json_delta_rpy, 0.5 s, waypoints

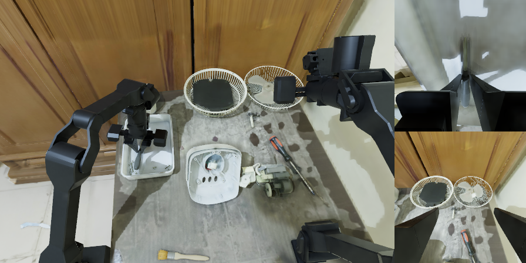R 352 -312 290, 79 -1 -61, -1 -100 1, 86. L 357 157 21, -20 14 -97, -15 -98 -11, 10. Camera -61 -6 710, 57 -5 -82, -9 -100 0

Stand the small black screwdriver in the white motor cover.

{"right": {"position": {"x": -0.1, "y": 0.0, "z": 0.2}}, "left": {"position": {"x": 36.5, "y": -1.8, "z": 66.6}, "rotation": {"roll": -3.1, "pitch": -10.8, "yaw": -1.4}, "grip": 0.00}}
